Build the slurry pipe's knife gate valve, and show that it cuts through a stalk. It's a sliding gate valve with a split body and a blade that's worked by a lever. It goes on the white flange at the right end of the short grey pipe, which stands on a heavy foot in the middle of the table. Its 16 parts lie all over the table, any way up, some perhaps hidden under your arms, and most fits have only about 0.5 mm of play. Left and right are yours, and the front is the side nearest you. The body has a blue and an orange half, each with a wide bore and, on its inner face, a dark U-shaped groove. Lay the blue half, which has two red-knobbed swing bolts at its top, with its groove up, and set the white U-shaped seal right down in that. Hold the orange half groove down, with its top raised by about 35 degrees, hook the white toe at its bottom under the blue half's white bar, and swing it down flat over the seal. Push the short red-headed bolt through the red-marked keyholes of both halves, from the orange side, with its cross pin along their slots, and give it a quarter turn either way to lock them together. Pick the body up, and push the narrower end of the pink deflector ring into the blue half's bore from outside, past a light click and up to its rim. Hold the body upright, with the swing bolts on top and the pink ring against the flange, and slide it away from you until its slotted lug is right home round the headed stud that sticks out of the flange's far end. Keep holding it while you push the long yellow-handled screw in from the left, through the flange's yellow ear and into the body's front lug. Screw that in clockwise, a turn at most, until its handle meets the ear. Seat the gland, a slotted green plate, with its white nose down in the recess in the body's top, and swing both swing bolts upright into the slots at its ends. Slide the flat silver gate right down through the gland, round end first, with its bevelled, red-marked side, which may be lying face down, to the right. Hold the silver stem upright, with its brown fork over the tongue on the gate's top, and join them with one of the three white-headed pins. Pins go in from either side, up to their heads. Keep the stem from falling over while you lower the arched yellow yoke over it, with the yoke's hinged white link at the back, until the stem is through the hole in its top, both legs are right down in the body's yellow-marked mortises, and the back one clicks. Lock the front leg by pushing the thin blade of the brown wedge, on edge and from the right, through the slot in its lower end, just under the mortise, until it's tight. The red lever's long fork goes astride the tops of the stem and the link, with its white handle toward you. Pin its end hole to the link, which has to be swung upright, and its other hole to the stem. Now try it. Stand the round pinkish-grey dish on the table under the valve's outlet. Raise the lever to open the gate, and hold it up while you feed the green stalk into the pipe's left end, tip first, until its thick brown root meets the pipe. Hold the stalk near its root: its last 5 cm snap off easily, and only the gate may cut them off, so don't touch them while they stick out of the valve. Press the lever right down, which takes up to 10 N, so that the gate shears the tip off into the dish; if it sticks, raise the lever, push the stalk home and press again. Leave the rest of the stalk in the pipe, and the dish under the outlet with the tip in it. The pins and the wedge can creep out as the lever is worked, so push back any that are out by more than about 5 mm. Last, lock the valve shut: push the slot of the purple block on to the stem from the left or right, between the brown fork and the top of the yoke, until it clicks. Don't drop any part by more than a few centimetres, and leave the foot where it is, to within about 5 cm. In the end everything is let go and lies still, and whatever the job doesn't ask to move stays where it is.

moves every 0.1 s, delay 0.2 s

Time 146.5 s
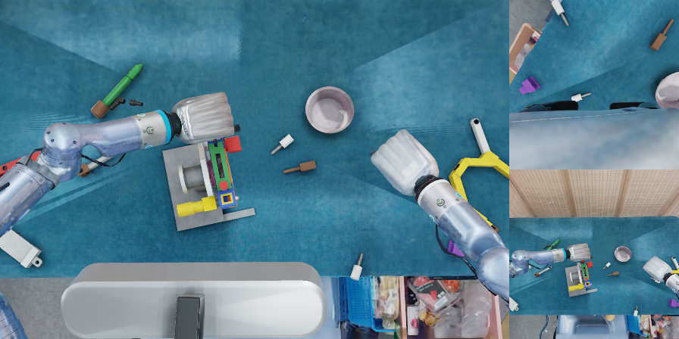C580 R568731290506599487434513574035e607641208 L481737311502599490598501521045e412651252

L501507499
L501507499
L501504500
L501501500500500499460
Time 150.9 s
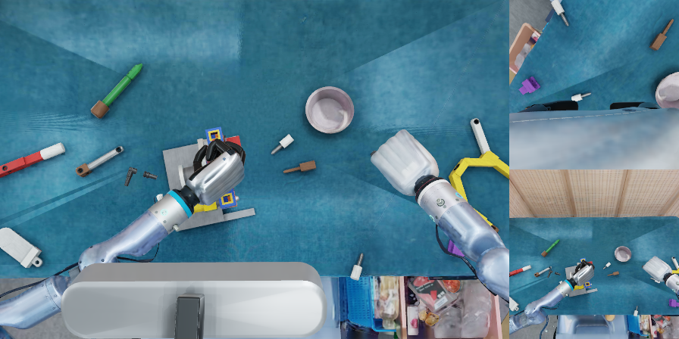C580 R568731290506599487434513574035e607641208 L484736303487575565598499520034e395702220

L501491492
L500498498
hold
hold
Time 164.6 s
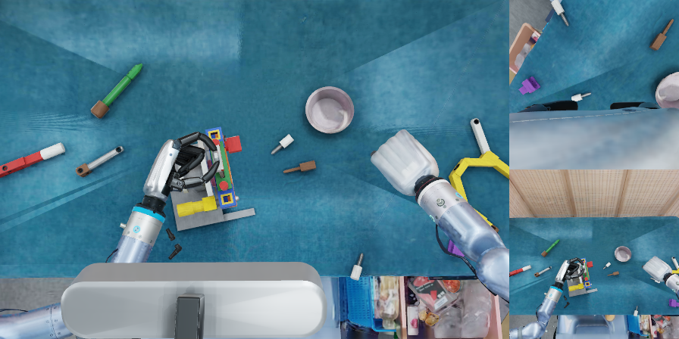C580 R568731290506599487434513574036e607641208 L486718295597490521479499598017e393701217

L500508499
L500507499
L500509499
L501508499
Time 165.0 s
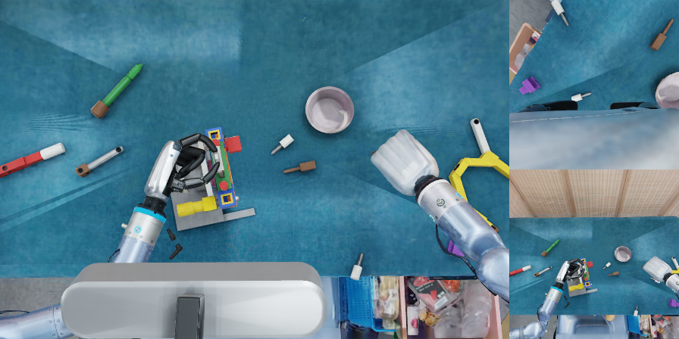C580 R568731290506599487434513574036e607641208 L486721295597489521479499598017e394702216

L501508499
L501508499
L500507499
L500507499
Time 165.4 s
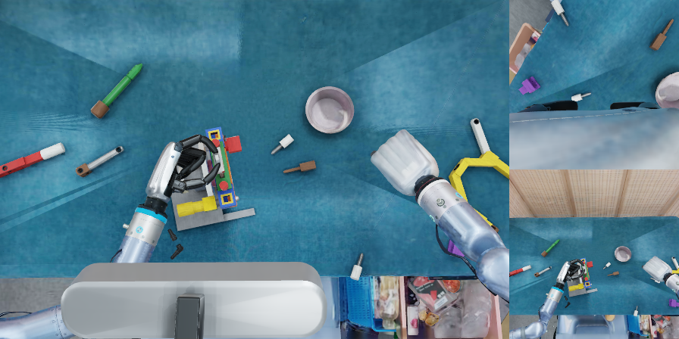C580 R568731290506599487434513574036e607641208 L486723295597489521479499598017e394703215

L500508499e503507492
L500508499e503507492
L500507500
L501508500
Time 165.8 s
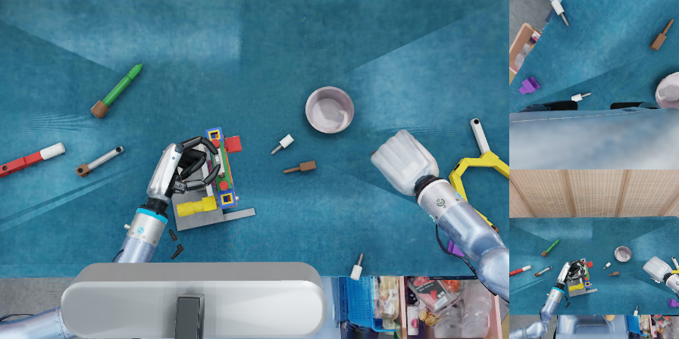C580 R568731290506599487434513574036e607641208 L486726295597490521479499598017e395705214

L501507499
L500508499
L500509499
L500508499
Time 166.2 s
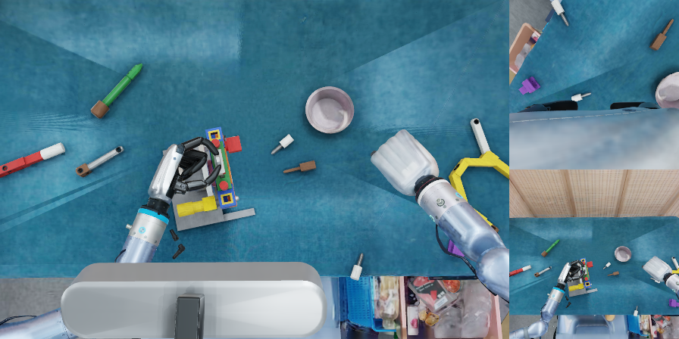C580 R568731290506599487434513574036e607641208 L486728295597489521479499598017e396706212

L500507499
L500508499
L500508499
L500506499
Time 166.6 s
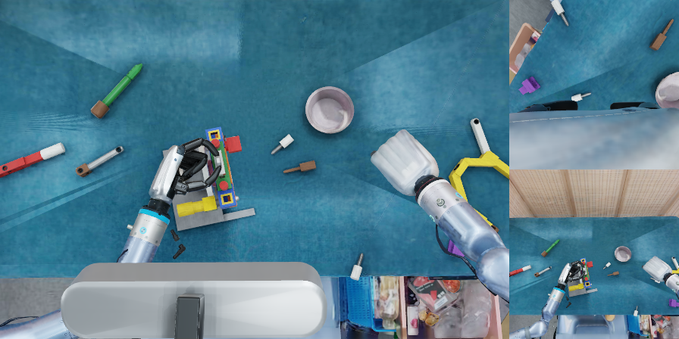C580 R568731290506599487434513574036e607641208 L486730295597489521479499598017e397707212

L500505499
L500505499
L500505499
L500504499
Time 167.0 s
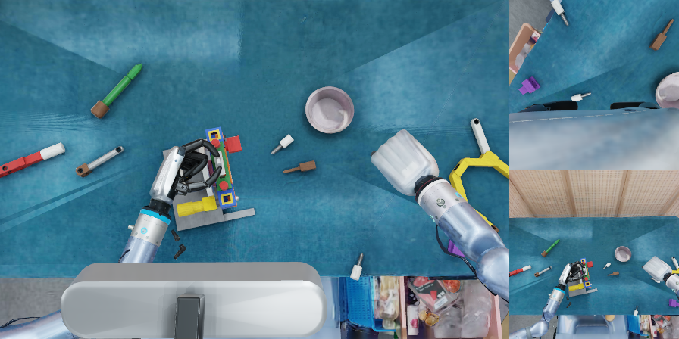C580 R568731290506599487434513574036e607641208 L486732295597489521479499598017e397708211

L500503499
L500502499
L500502499
hold
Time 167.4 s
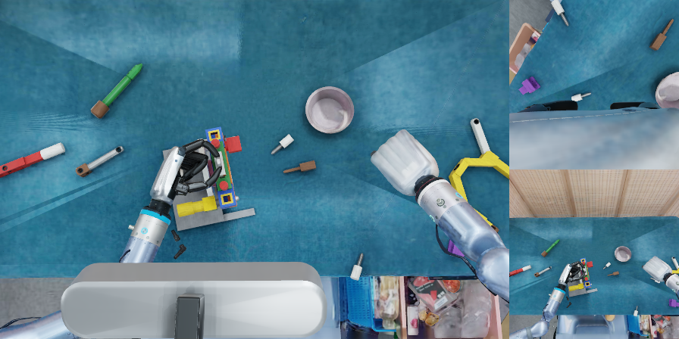C580 R568731290506599487434513574036e607641208 L486733295597489521479499598017e397708211

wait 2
L500501500499500500529
L500501500499500500529
L500501500499500500518
L501499500501500500506
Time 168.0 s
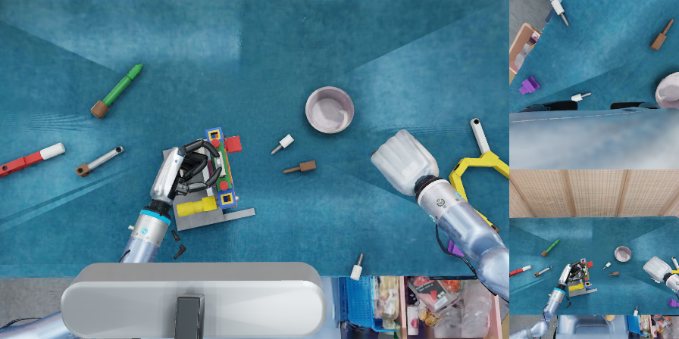C580 R568731290506599487434513574036e607641208 L486733295597489521479500598025e397708211

hold
hold
hold
hold
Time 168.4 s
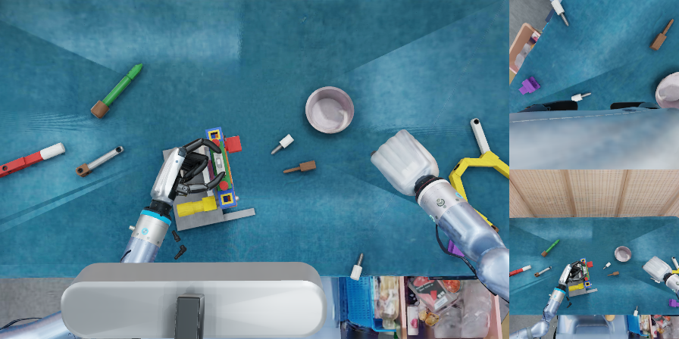C580 R568731290506599487434513574036e607641208 L486733294597489521479499598035e397708211

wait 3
R498506493501498500500 L491497499
R497512487501497500500 L483494497
R493527470502493501500 L479494496
R491537459504489501500 L480493496
R488543451504488503500 L478499496502498504500
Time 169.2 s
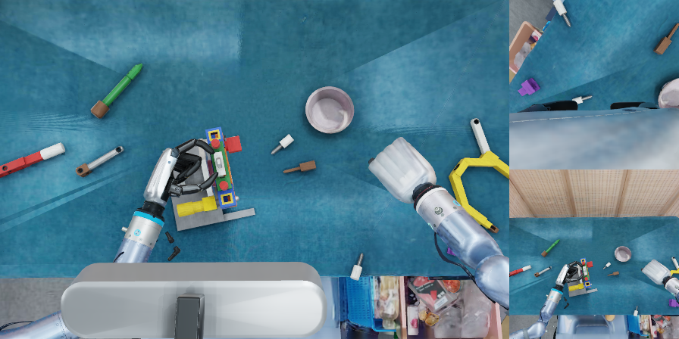C580 R568735286508599490431513571036e609647204 L482732294597489521479500598035e394706209

R488541453505488503500 L477505496503497508500
R489541454504489502500 L461516493505493517500
R491541454504489502500 L446522492508489524500e494499463
R491542454505489503500e463552447 L445528496505487528500e500504465
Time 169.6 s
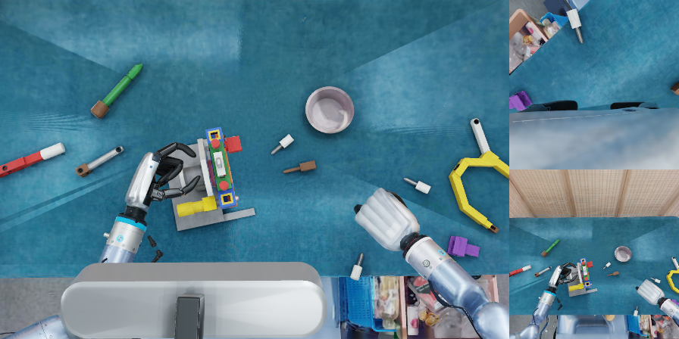C580 R564752268509600498418508557036e610671182 L472732292597497524476494597035e390703203

R491543453505490503500 L454531499501487529500
R492537459504491503500 L462532504498487527500
R493531464503493502500 L466536507495486526500
R496521477502496502500 L465540510493485525500
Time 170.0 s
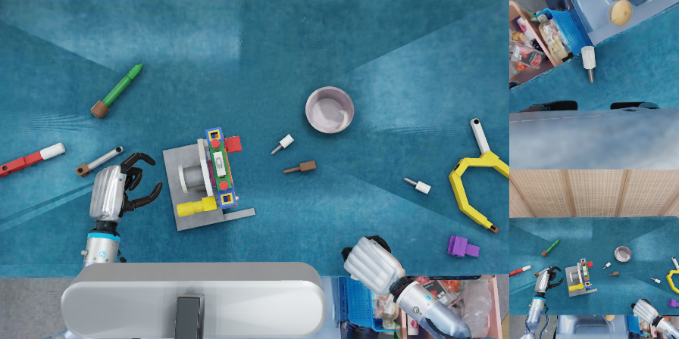C580 R560769249507599508410503543036e598689163 L452744291585535540466476591035e391704194

R497514484501497502500 L463540512492485525500
R498506493 L455538514488485524500e523519515
R500502497 L451536514485485521500e521514521
L449530513480486517500
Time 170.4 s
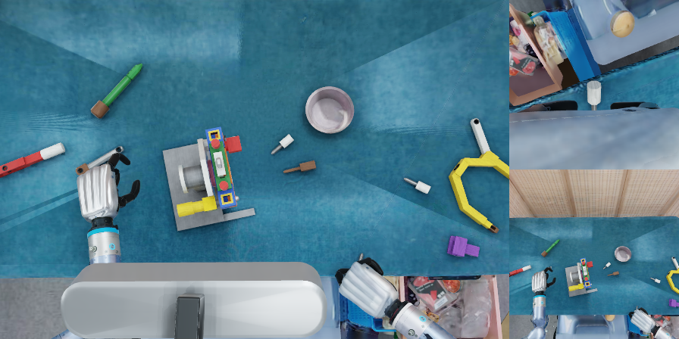C580 R559776241504599512407500536036e592695159 L436761294554569548459471587035e398711198

L452525512476488514500
L461515512478492509500
L467510509479494506500
L479504507486496504500
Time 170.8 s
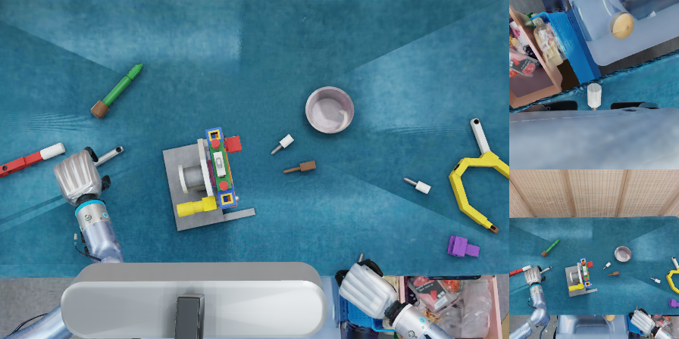C580 R559776240504599511407500536036e592695159 L415774298526592530450486586035e403713209

L488501506492497502500
L496501503496499500500
L498499502
hold
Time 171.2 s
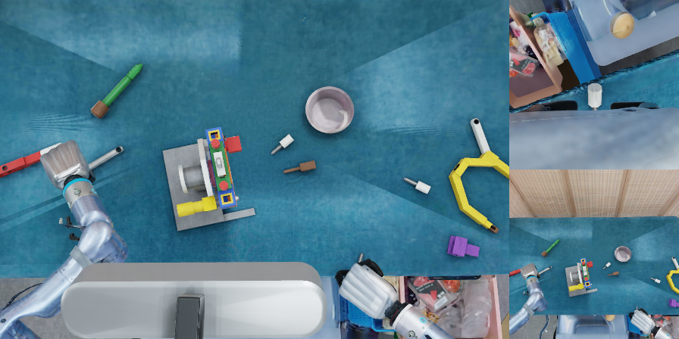C580 R559776240504599511407500536036e592695159 L407776300520597514446499584035e402709219

L500499502
L500499502
hold
hold
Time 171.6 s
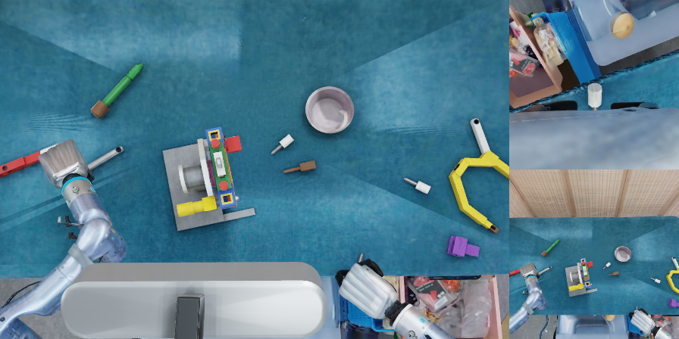C580 R559776240504599512407500536036e591695159 L407776300520597513446500584035e402709219

hold
L501506501
L503512502
L505514502
L506512502
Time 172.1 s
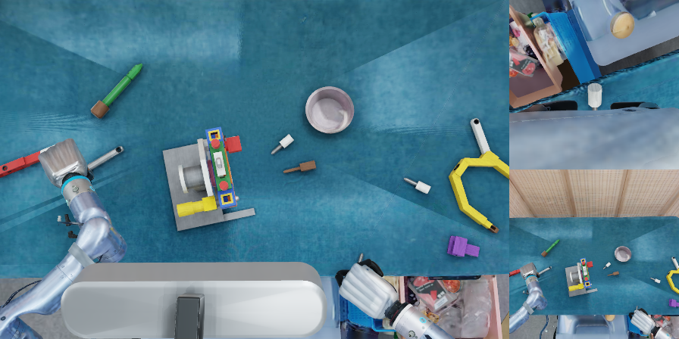C580 R559776240504599512407500536036e591695159 L406777301520597513446500584035e403709219

L504510502
L504506501
L504505501
L503506501
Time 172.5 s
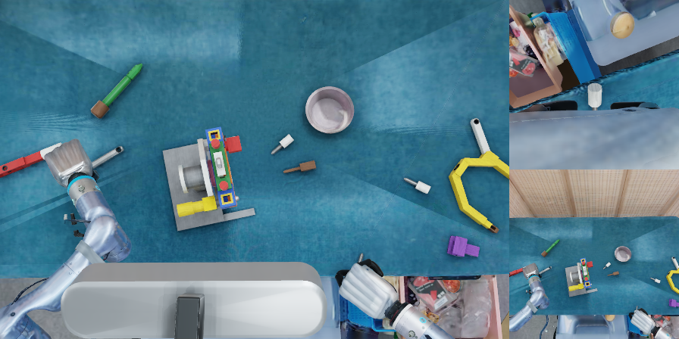C580 R559776240504599512407500536036e591695159 L408782302520597513446500584035e405710220

L504508501
L504508501501501500500
L504506501
L502503499500501500461
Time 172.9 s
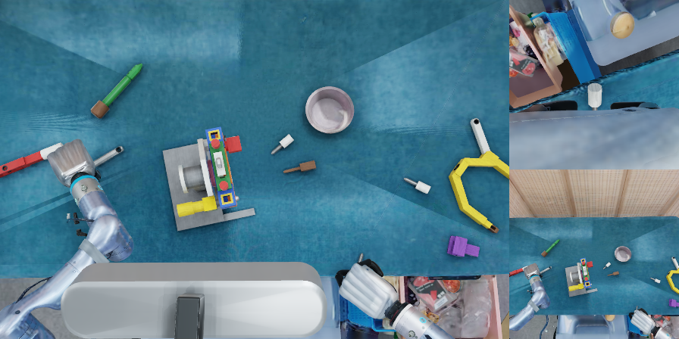C580 R559776240504599512407500536036e591695159 L408784302520597514446499584035e407711221

L501501499500500500461
L501501499500500500488
L500501499500500500492
L500501499500500500492
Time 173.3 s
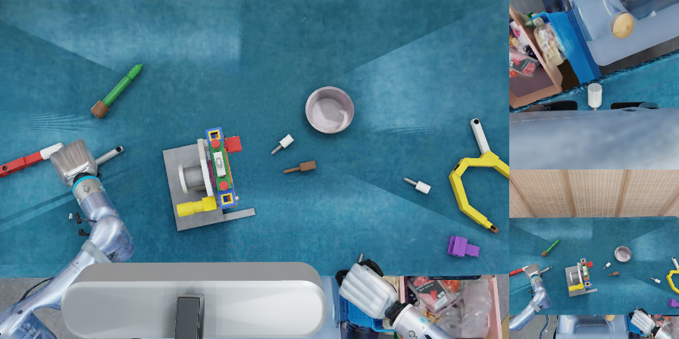C580 R559776240504599512407500536037e591695159 L409785303520597514447499585013e407711220

L500501499500500500492
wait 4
R500506501
R500511502499501500500
R499513502
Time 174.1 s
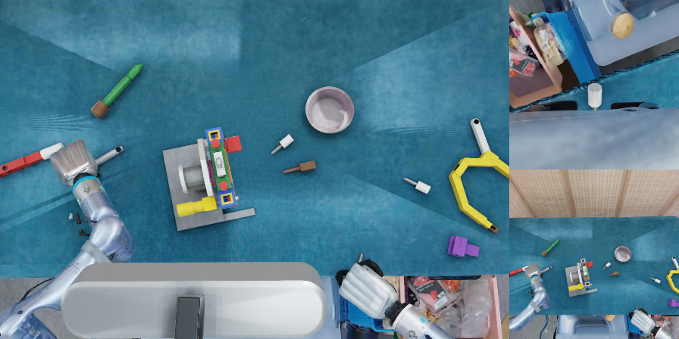C580 R559777240504599512407500536037e591696159 L409785302520597514447499585013e407712220

R499511501
R499510501
R499506500
R499505500
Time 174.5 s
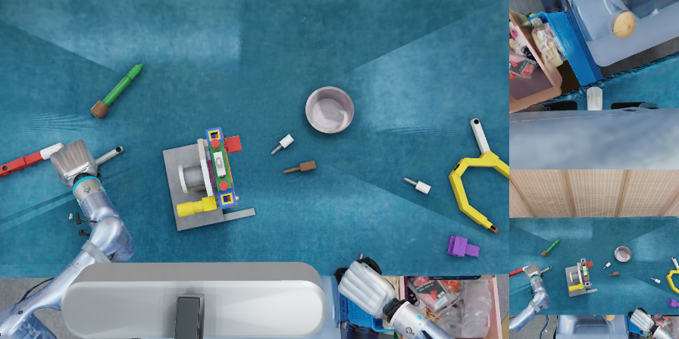C580 R559781241504599511407500538037e591698161 L409785302520597514447499585013e407712220

R499506500
R499507501500501500500
R499507501
R499505500500500500462
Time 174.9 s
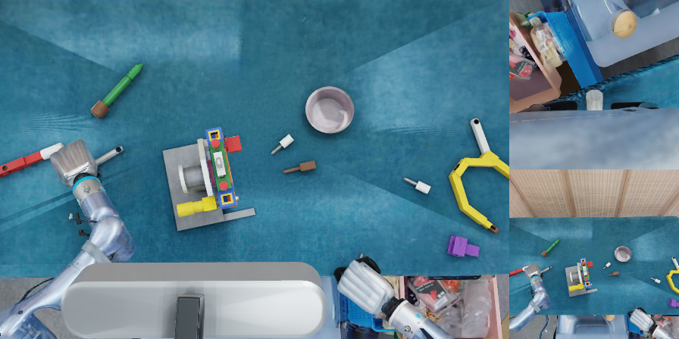C580 R559783242504599511407500538037e590700162 L409785302520597514447499585013e407712220

R499503499500499499462
R499501499500499500489
R499500500500500500489
R499500500500500500489
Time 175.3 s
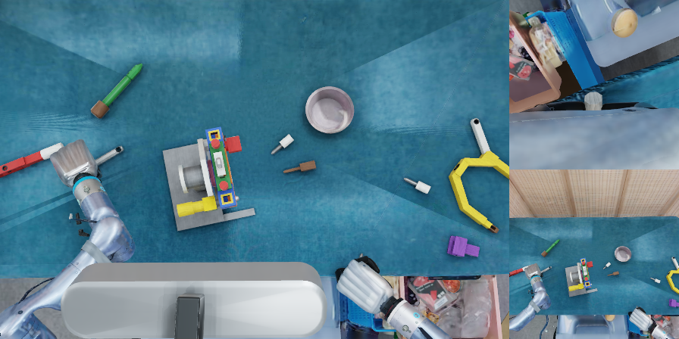C580 R559785242505599511408500538017e589701162 L409785302520597514447499585013e407712220

hold
hold
hold
hold
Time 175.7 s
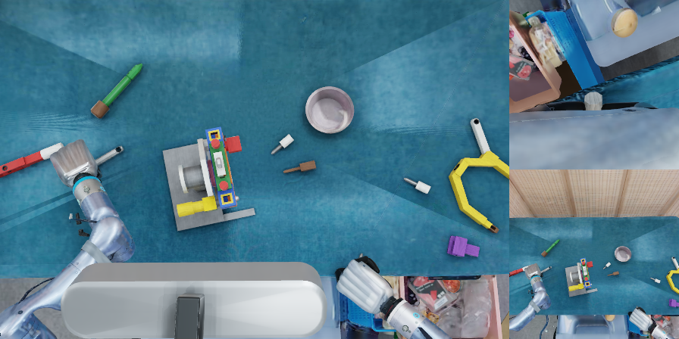C580 R559785242505599511408500538017e589701162 L409785302520597514447499585013e407711220

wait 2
R500495500 L501495500
R500489500 L501489500
R501486500 L499484501
R502486500 L496483502
R502491500 L502481500505500499492
R502497500 L508478498509500497492
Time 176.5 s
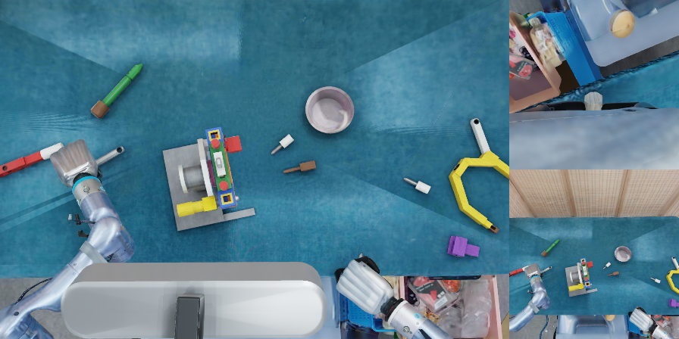C580 R558781242504599511407500538017e590699161 L410782302521597513447500585013e406711220

R502499500 L522463491517500494492
R502500500 L533450485524501492492
L542448482526504488492
R502500501 L542451481526506486492
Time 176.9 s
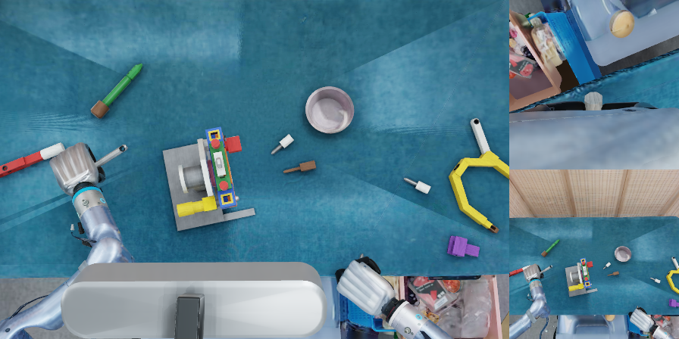C580 R558779241504599511407500538017e591698160 L417770299528591530447489584013e403712212

L545454482524509482492
L549457482523512480492
L546457486520515479492
L543456489517517479492
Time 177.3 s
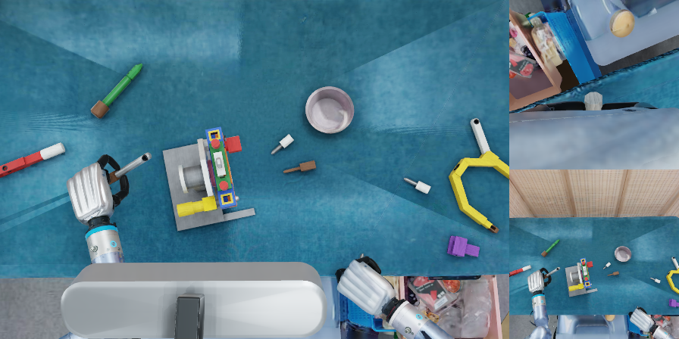C580 R559779242504599511407500538017e591698160 L437751292553565555449472581013e401714197

L538450495515518478492
L537446499514518478492
L536444505510518477492
L537444509508518475492
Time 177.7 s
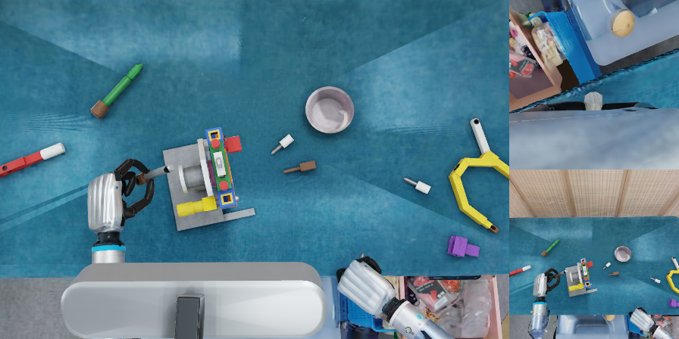C580 R559779242505599511407500538017e591698160 L454732289581527551457469585013e395708191

L541462511501517473492e499499518
L546481510495517474492e509508519
L544500508490514478492
L540510506489510482492
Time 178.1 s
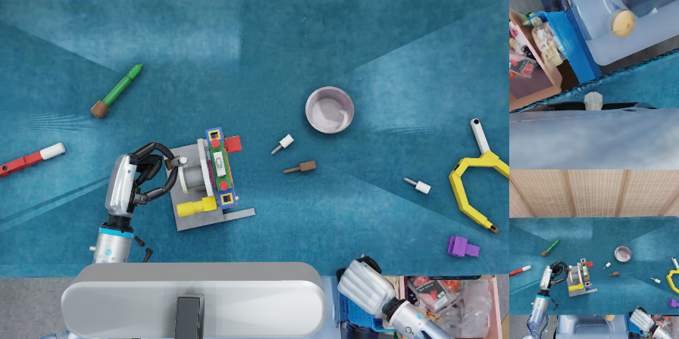C580 R559779242505599511407500538017e591698160 L470715292595490531468479592013e392705198

L529510503492506488492
L519505502495504493492
L508501502498502497492
L502498501
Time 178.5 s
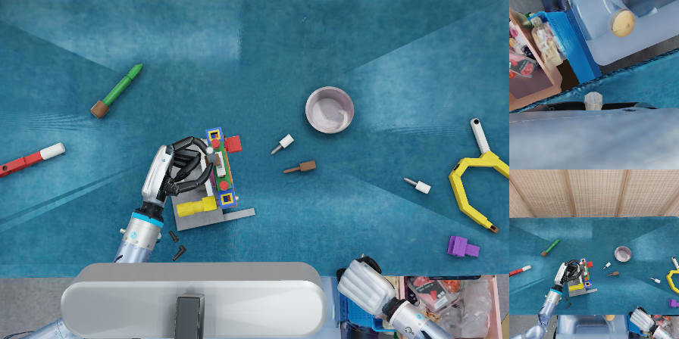C580 R559779242505599511407500538017e591698160 L484719294593471521477499597013e396709204

L500497501
L500497501
L500497501
L500496501
L500497501
hold
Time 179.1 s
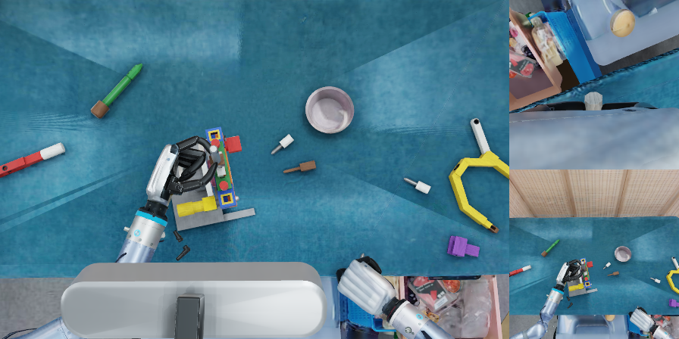C580 R559779242505599511407500538017e591698160 L485719294593470521478501598013e397710205

hold
hold
L500502500
L500503501501499499492
L501505501
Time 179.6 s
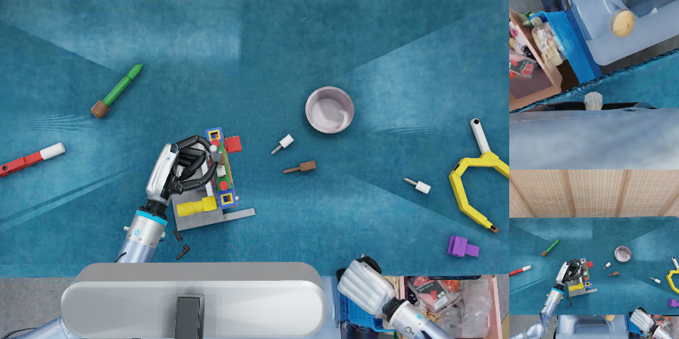C580 R559779242505599511407500538017e591698160 L485718294593470521478500598013e397710205

L501506500501499499492
L501504500
L501502499
hold
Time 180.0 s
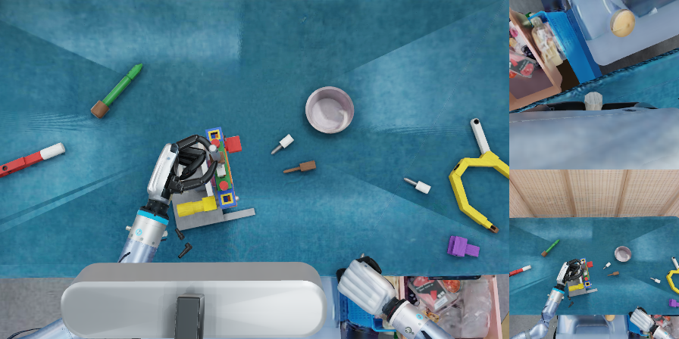C580 R559779242505599511407500538017e591698160 L485720295592468521477499597013e399711205

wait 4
L500501500500499501492
hold
L500503500
L499505500
